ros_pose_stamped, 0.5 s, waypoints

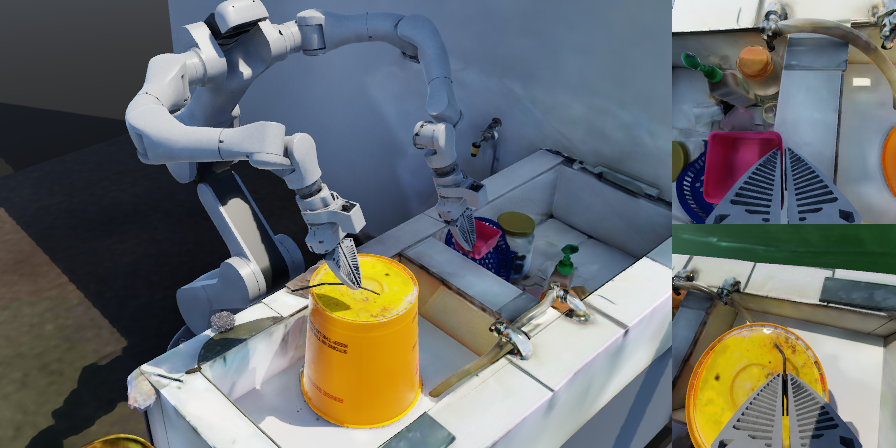R 626 -167 200, 33 21 -92, 25 -96 -13, 4. L 606 264 84, 23 24 -94, 14 -97 -22, 3. Camera 1535 -1038 1218, -61 55 -56, 67 74 0
right_pose: {position: {x: 0.6256, y: -0.1670, z: 0.2003}, orientation: {x: -0.973, y: -0.114, z: -0.182, w: 0.088}}
right_gripper: {position: 0.0039}
left_pose: {position: {x: 0.6057, y: 0.2636, z: 0.0840}, orientation: {x: -0.984, y: -0.054, z: -0.125, w: 0.117}}
left_gripper: {position: 0.0032}

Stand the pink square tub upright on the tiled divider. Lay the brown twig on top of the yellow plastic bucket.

right_pose: {position: {x: 0.6225, y: -0.1129, z: 0.1930}, orientation: {x: -0.963, y: -0.174, z: -0.183, w: 0.095}}
right_gripper: {position: 0.0000}
left_pose: {position: {x: 0.6036, y: 0.2168, z: 0.0705}, orientation: {x: -0.983, y: -0.076, z: -0.122, w: 0.113}}
left_gripper: {position: 0.0000}
